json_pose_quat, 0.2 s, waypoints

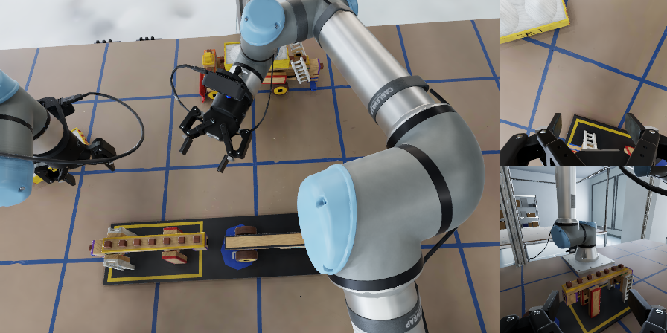R 471 103 202, -85 49 -20, 50 87 1, 88. L 482 360 146, -2 -1 -100, 34 -94 0, 87. Camera 197 -27 807, 40 4 -92, -3 -100 -6
{"right": {"position": [0.471, 0.103, 0.202], "rotation": [0.610, -0.197, -0.750, -0.164], "gripper": 0.088}, "left": {"position": [0.482, 0.360, 0.146], "rotation": [0.002, 0.985, 0.172, -0.010], "gripper": 0.087}}

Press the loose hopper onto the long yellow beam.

{"right": {"position": [0.472, 0.103, 0.202], "rotation": [0.610, -0.198, -0.750, -0.162], "gripper": 0.087}, "left": {"position": [0.487, 0.366, 0.144], "rotation": [0.001, 0.988, 0.153, -0.009]}}
